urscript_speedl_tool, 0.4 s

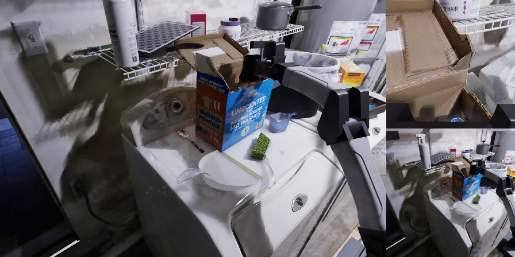R 226 352 889, -31 26 91, 95 5 31, 38. Camera 564, 1 57 82, 100 -1 0

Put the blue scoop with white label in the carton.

speedl(in_tool([0.110, 0.061, -0.146, -0.25, 0.02, 0.07]), a=5)
rq_move(124)
